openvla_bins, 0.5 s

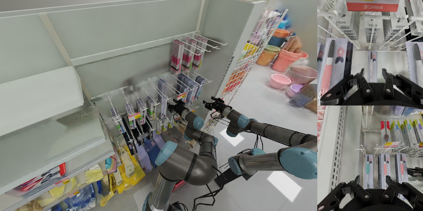R 393 -50 1025, -50 -51 70, -86 37 -34, 87. L 98 -30 1035, -54 -49 68, -83 41 -37, 64. Camera 1690, 0 -67 -74

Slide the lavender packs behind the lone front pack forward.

128 128 128 128 128 128 255 115 114 141 128 128 128 186
